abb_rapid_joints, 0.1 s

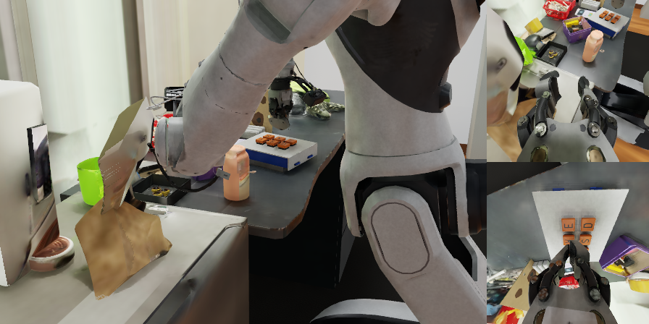R joints 41 -53 -74 -115 -103 -33 -14, 303 -267 95, -7 2 -100, 25 97 0, 0. L joints 63 2 -23 -111 46 -23 28, 309 258 180, 43 -80 -42, -88 -47 -1, 34. Camera -169 1136 543, 36 -86 -35, -92 -39 -1
T_ROB_R: MoveAbsJ [41.1,-53.3,-74.0,-114.9,-103.5,-33.2,-14.2], vmax, fine, tool0;
T_ROB_R: g_MoveTo 0.0;
T_ROB_L: MoveAbsJ [62.9,1.7,-22.5,-111.0,46.4,-22.8,27.5], vmax, fine, tool0;
T_ROB_L: g_MoveTo 33.7;

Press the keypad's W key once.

T_ROB_R: MoveAbsJ [40.6,-53.9,-74.0,-113.1,-103.9,-32.6,-16.5], vmax, fine, tool0;
T_ROB_L: g_MoveTo 33.3;
